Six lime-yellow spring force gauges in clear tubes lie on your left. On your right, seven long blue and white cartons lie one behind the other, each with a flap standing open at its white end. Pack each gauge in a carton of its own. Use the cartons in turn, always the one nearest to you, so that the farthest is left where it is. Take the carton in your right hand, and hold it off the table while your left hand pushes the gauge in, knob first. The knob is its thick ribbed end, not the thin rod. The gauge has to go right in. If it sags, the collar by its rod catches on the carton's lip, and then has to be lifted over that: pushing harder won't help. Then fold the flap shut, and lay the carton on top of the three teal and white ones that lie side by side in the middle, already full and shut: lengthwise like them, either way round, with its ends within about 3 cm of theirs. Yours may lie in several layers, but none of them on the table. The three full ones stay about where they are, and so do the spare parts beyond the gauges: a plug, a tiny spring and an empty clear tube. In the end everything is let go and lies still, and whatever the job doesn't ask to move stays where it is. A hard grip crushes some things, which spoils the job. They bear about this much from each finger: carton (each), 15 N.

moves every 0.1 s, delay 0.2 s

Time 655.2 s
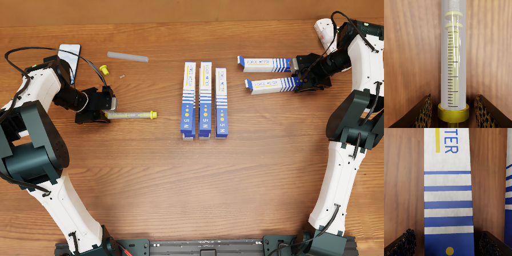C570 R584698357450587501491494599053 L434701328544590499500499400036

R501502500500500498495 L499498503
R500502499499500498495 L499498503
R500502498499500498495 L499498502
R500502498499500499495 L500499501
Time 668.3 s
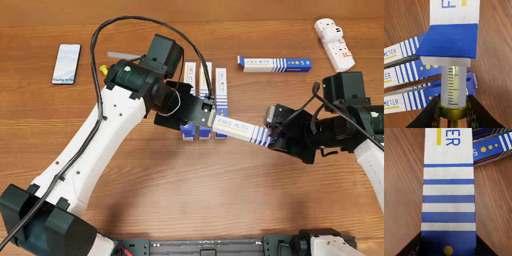C570 R549656295453587516532500595032 L501658311544589507470523407021

L506499498499503495523
L501501498496504490512
L497502499494505486500
L493504500492505482500
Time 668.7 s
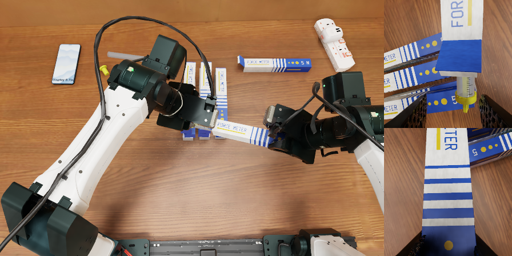C570 R549657295453587516532500595032 L502657310547588506470523407043

L491507499492506480500
L494508496491508478500
L496506495492508477500
L498504494492508476500
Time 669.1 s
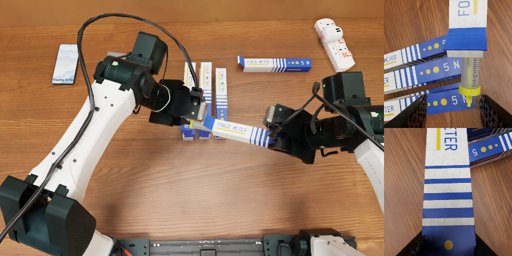C570 R549657295453587516532500595032 L498658313562579499474520405043

L498503493492508476500
L497502494493507475495
L497501494493506475495
L496499495494505474500
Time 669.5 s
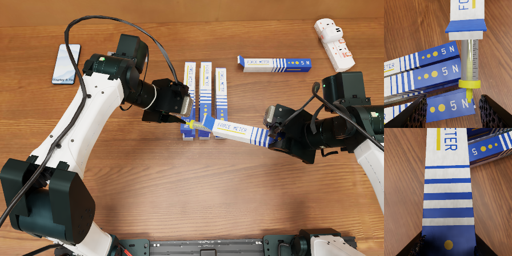C570 R549657295454587516532500595032 L495660313576565490474516405040

L496499496495504474500
L498497498498503480500
L500495499500503482500
L501494499501503483500
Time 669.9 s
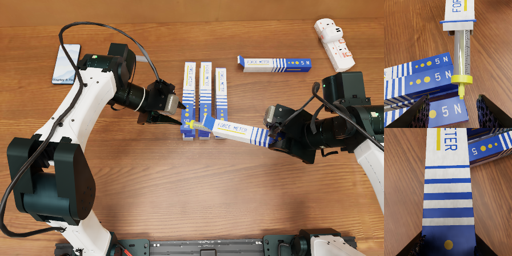C570 R549657295454587516532500595032 L493662312585550484475512404039

L504494501504503486500
L506493503507503489500
L508491502508503492500
L508492502507503493500
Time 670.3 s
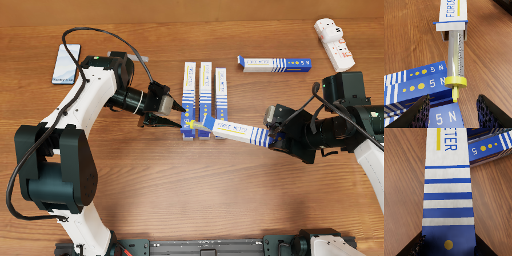C570 R549657295454587516532500595032 L494662311589542480473512404039

L507493502505502494500
L506493502505502494500
L505494502504501495500
L504495503504501495500
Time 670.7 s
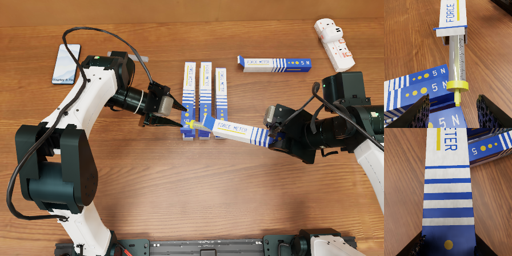C570 R549657295454587516532500595032 L495662311589541480472514405039

L504495502504501495500
L504494502503501495500
L504495501503501496500
L503497501502500497500
hold
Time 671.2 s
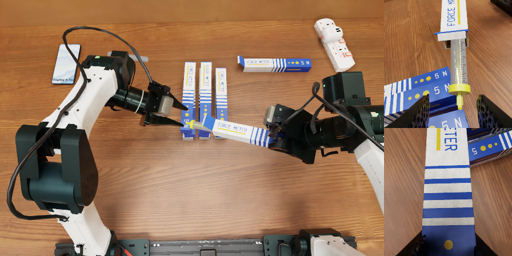C570 R549657295454587516532500595032 L495661312590539480472517406039

hold
hold
hold
L499501498
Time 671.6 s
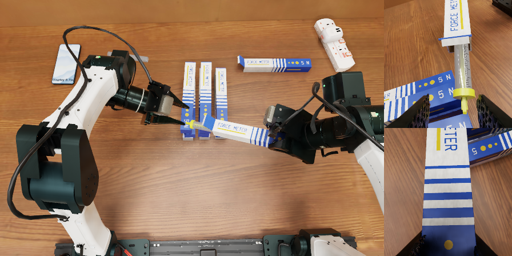C570 R549657295454587516532500595032 L496660312591538481472519406039

L499501498
L499501499
L499501499
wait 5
L496510499498500508500
L494519498496500515500
L493519497495499516500
L493521496494499517500
L493520496494499517500
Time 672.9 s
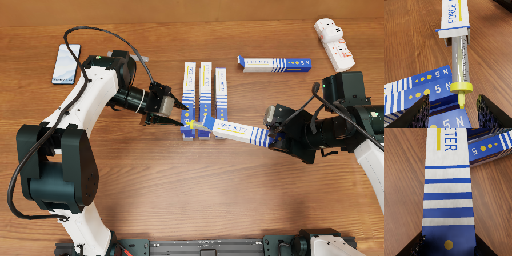C570 R549657295454587516532500595032 L495663312587544480471515405039

L493518497495499517500
L493516498495499516500
L494511499497499511500
L496507500499499507500
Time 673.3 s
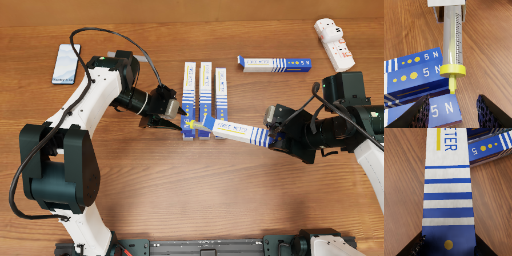C570 R549657295454587516532500595032 L493669310580556478470505405039

L504500501499500502500
L511495499498500498500
L510495500
L507495501
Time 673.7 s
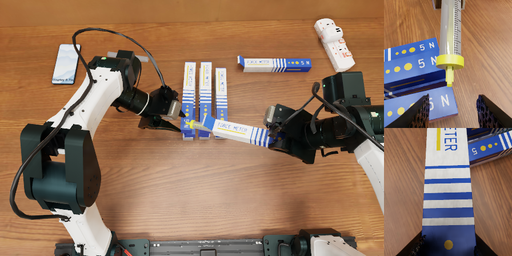C570 R549657295454587516532500595032 L494670310578558477470503405039

L504496502
L503496503
L503496502
L503497502
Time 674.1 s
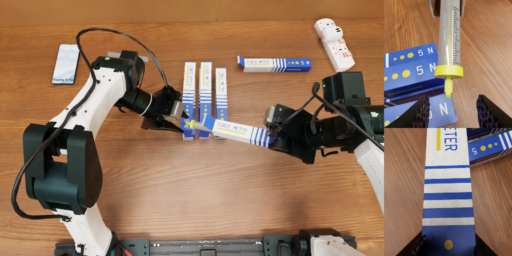C570 R549657295454587516532500595032 L495669310579557476470502405039

L502497503
L502497502
L501498503
L501498503
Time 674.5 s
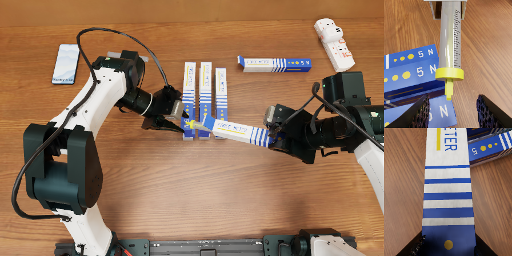C570 R549657295454587516532500595032 L495669310579556476470502405039

L500499502
hold
hold
hold
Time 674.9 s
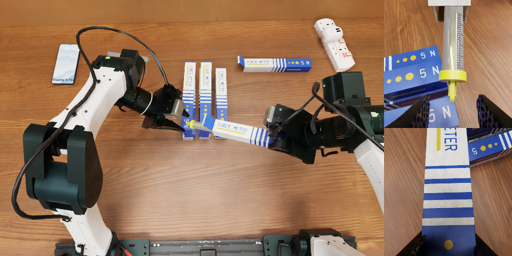C570 R549657295454587516532500595032 L495668310580556477470503405039

L501500500500500499484
L502499499500500499484
L503499499500500499484
L503499498499500499491
L502499498499500500488
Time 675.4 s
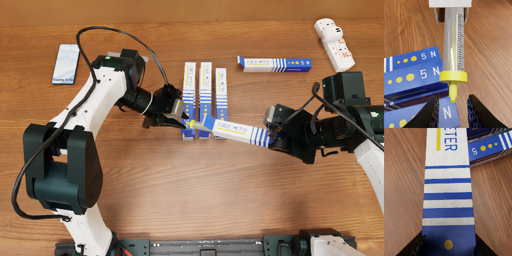C570 R549657295454587516532500595032 L496668310580555477470503405017

L501500499499500500492
L501500499
L502500499
L504499498
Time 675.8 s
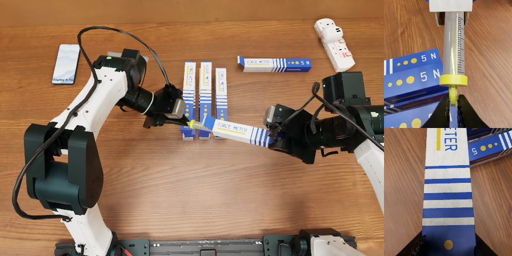C570 R549657295454587516532500595032 L496668310580555477470503405007

L507498497498500499500
L508497496498500498500
L506497497
L506496497498500498500
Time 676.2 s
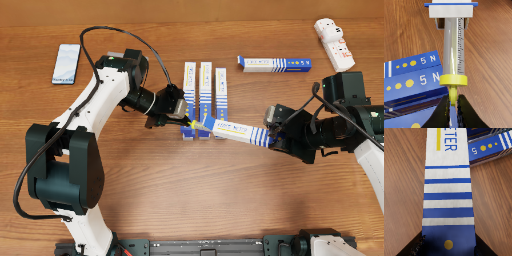C570 R549657295454587516532500595032 L498668310580554476470502405007

L507496496497500497500
L508495497497500497500
L507496498498500497500
L507496498498500497500
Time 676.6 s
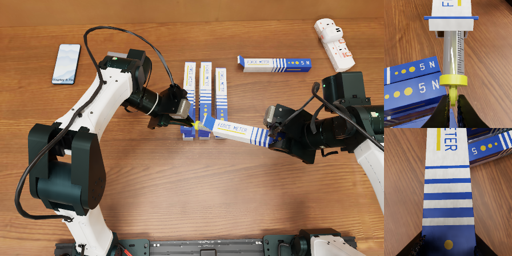C570 R549657295454587516532500595032 L500667309581553475469501405007

L508496498498500497500
L509496497497499497500
L508496498497499497500
L508496497497499497500
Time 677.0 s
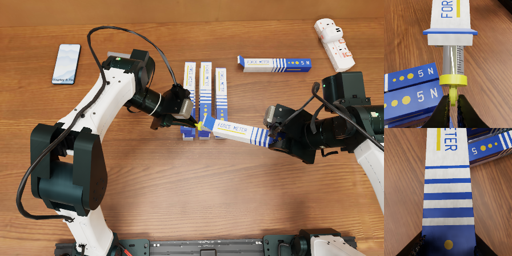C570 R549657295454587516532500595032 L503666308582551474469501405007

L508495497497500497500
L509495496497500497500
L507496497497500497500
L507496497497499497500
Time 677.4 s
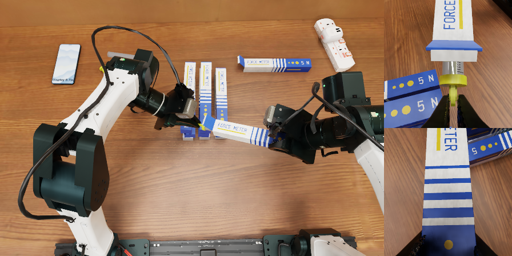C570 R549657295454587516532500595032 L505665308582549473469500405007

L507495498497499497500
L509495496496500497500
L507496496497500497500
L508496497497500497500
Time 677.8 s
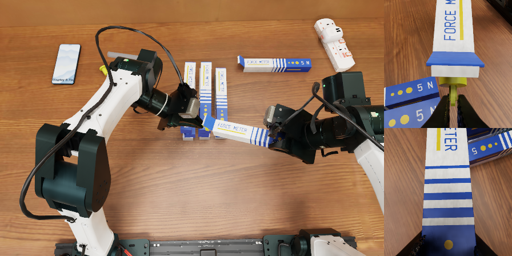C570 R549657295454587516532500595032 L507664307583547471469498405007

L508496497497499498500
L508496497497499497500
L507496498497499497500
L506495499498499497500
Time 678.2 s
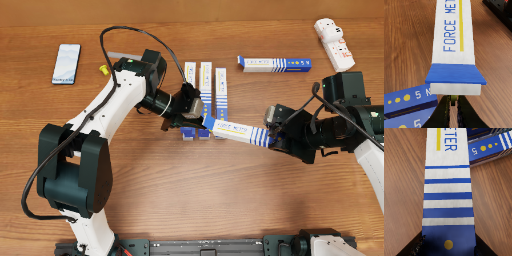C570 R549657295454587516532500595032 L509664307584546471468497405007

L506495500499499497500
L505496501499499496500
L506496499497499497500
L507496497496499498500
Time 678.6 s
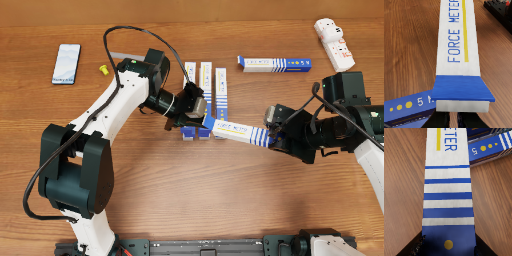C570 R549657295454587516532500595032 L511663307585545471468498405007

L508496496496500498500
L508496495495500498500
L508496495495500498500
L508497495496500498500
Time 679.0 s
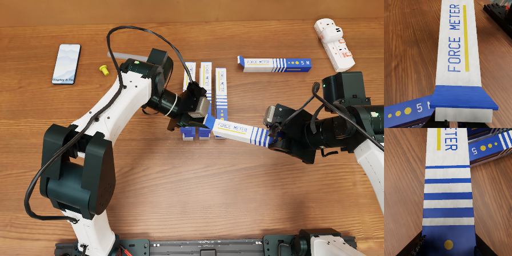C570 R549657295454587516532500595032 L513663306585544470468496405007

L508497495496500498500
L508497495496500499500
L508497494495500499500
L507496494496500498507
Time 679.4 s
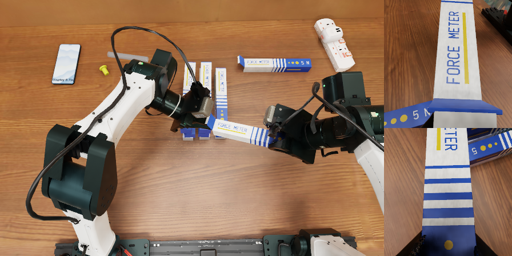C570 R549657295454587516532500595032 L515662305585543469469494405007

L507496495497501498507
L506496495497501498505
L505496495498501498500
L505496496498501497500
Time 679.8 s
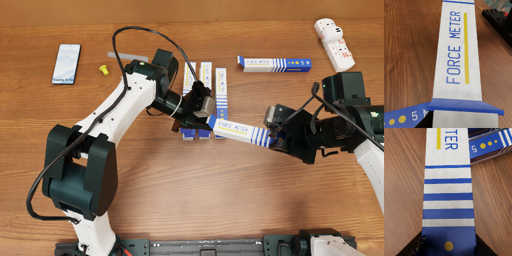C570 R550657295455588516533500594032 L515662305585543469469493405013

L505496496498501497500
L505497496498501498500
L500500500500500500500
L500500500
hold
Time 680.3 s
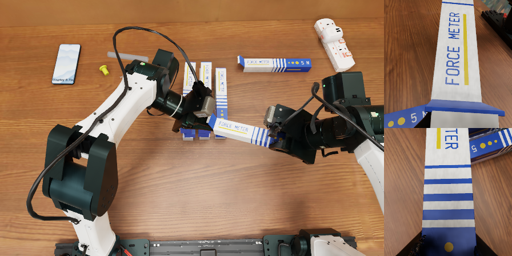C570 R550657295455588516533500594032 L516662305585542469469492405013

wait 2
L497501500502501500500
L495503501505502500500
L482505505507502501500
L469508508508501503500
L462509513512500502500
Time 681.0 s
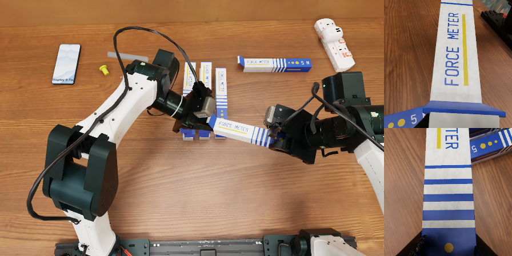C570 R550657295454587515532500595032 L515662304585542468467493406013

R503501501 L457512519515499502500
R505503502500502497500 L462505516518499501493
R505503502500502497500 L469499511519501501493
R505503501500502497500 L474493507520501501500
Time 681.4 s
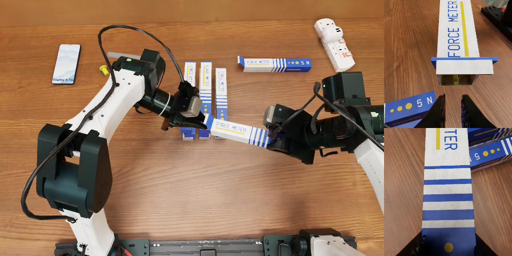C570 R548656295451586515531501595032 L507661308587542472468503405009

R505503500500501497500 L474487506521501501500
R504503500500501497500 L479470500513499508500
R503502500 L484457495504497516500
R502501500 L500454496501494520500
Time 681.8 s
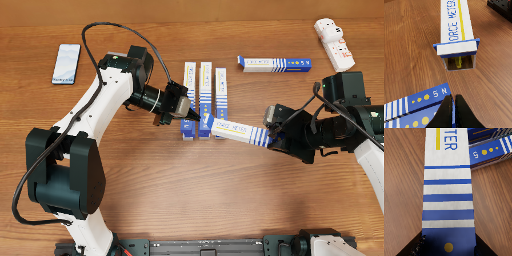C570 R549656295453587516531500595032 L503657309587542477467516407004

L514457496501492522500
L518479493499492519500
L512499495498492515500
L505510500498493512500
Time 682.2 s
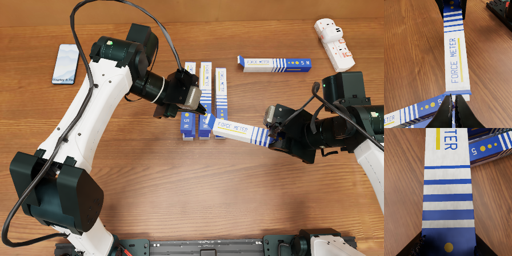C570 R549657295454587516532500595032 L510641306581554477466513407004

L500512501499494510500
L498513501500495508500
L497513501501497506500
L495513501501497506500
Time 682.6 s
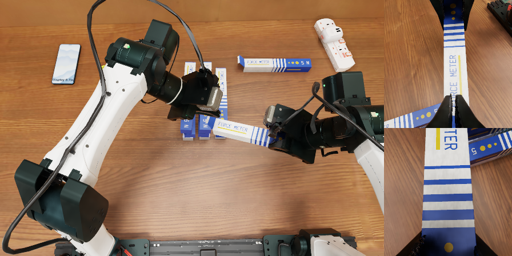C570 R549657295454587516532500595032 L516642305580557478468510406004

L495512502501498505500
L495513501501498505500
L496514502501499505500
L494513502501498505500
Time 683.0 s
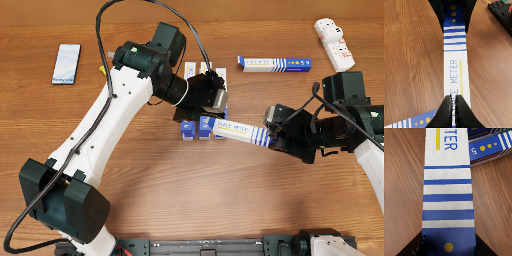C570 R549657295454587516532500595032 L518643305580556478467510406004

L493512503501498505500
L491512504500497505500
L490512503500497505500
L490512504500497505500
